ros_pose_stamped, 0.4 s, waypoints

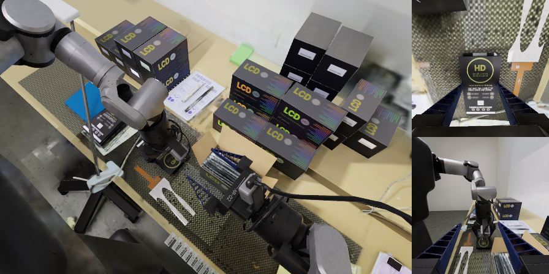R 318 -115 262, 0 100 8, 100 0 0, 87. L 336 73 28, 0 -9 -100, -100 1 0, 81. Camera 176 -238 749, 37 30 -88, 63 -78 0
right_pose: {position: {x: 0.3176, y: -0.1147, z: 0.2621}, orientation: {x: -0.480, y: -0.480, z: -0.519, w: 0.519}}
right_gripper: {position: 0.0869}
left_pose: {position: {x: 0.3358, y: 0.0729, z: 0.0285}, orientation: {x: 0.704, y: -0.709, z: 0.030, w: 0.030}}
left_gripper: {position: 0.0812}

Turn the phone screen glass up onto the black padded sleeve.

right_pose: {position: {x: 0.3173, y: -0.1144, z: 0.2619}, orientation: {x: -0.480, y: -0.481, z: -0.519, w: 0.519}}
right_gripper: {position: 0.0877}
left_pose: {position: {x: 0.3348, y: 0.0741, z: 0.0426}, orientation: {x: 0.703, y: -0.710, z: 0.032, w: 0.032}}
left_gripper: {position: 0.0925}
